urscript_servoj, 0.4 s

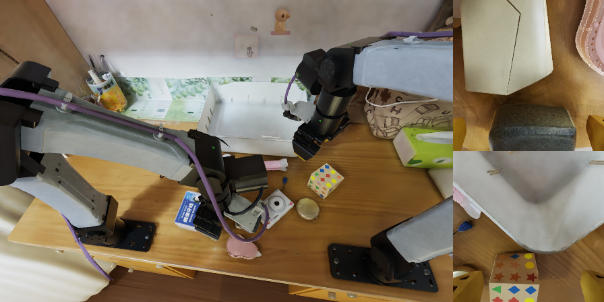R joints 29 91 68 -65 1 -18, 249 -180 97, 4 0 -100, 73 -68 4, 70. L joints -75 97 56 -48 0 33, 76 40 23, 1 -2 -100, -95 31 -2, 87. Camera -103 -35 543, 57 14 -81, 13 -99 -8
servoj([0.5002, 1.5888, 1.1815, -1.1289, 0.0245, -0.3193]) # right
rq_move(63) # right
servoj([-1.3005, 1.6871, 0.9742, -0.8341, -0.0030, 0.5827]) # left
rq_move(17) # left

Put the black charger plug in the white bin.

servoj([0.5005, 1.5409, 1.1817, -1.1130, 0.0446, -0.3476]) # right
rq_move(62) # right
servoj([-1.3031, 1.6864, 0.9474, -0.8383, -0.0068, 0.5619]) # left
rq_move(19) # left
